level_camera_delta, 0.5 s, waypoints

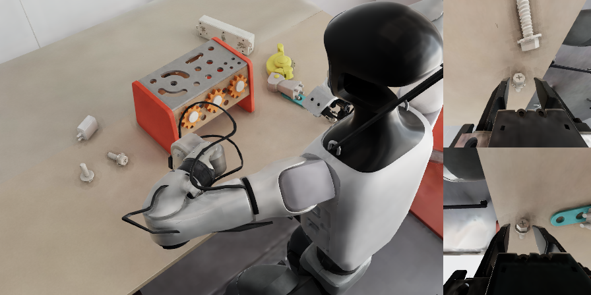R 275 746 700, 13 99 7, -59 2 81, 39. L -73 748 425, -7 99 -12, 74 -3 -67, 42. Camera 780, 0 78 62, 100 0 0

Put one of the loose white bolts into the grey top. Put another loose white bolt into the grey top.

R499513502500500501501 L494513500501500502499
